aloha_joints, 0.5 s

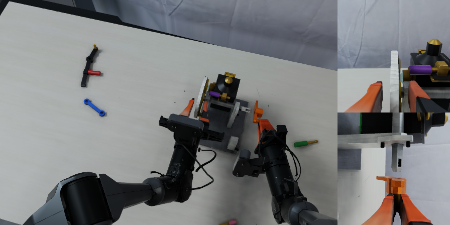R joints 10 113 -35 -10 -57 -81, 443 -189 122, 92 30 -25, 26 -2 96, 7. L joints -47 130 -70 -59 -63 29, 448 -14 143, 100 -4 -6, -4 -100 1, 27. Camera 68 -32 895, 41 10 -91, 25 -97 0
[-0.815, 2.264, -1.230, -1.028, -1.105, 0.504, 0.27, 0.168, 1.968, -0.619, -0.179, -1.003, -1.415, 0.07]

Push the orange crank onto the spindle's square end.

[-0.807, 2.268, -1.231, -1.017, -1.086, 0.507, 0.28, 0.168, 1.968, -0.619, -0.179, -1.003, -1.415, 0.00]
